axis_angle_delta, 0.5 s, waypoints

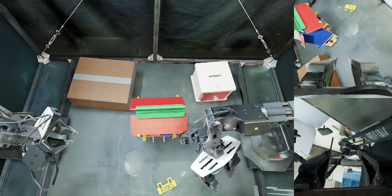R -148 -196 228, -57 -27 -77, 59 -79 -16, 57. L -40 250 244, 8 -58 -81, -76 50 -42, 22. Camera -154 8 792, 42 3 -91, 3 -100 -1

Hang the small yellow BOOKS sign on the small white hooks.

right position: -0.7 7.0 -6.9; rotation: 0.49 -0.28 0.83 40.2; gripper: 5.7
left position: -0.5 -0.3 -0.5; rotation: 0.88 -0.33 -0.35 1.1; gripper: 2.3
